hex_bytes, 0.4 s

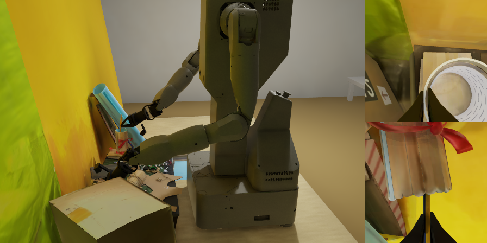R -336 785 2093, -89 46 6, -15 -16 -98, 6. L -332 869 1480, -61 79 -6, -10 0 100, 5. Base. Camera 979, 0 34 94, 100 0 0

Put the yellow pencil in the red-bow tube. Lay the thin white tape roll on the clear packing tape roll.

85C7D582682380A7F1C557E683C8117DE8007F9BCF800800800
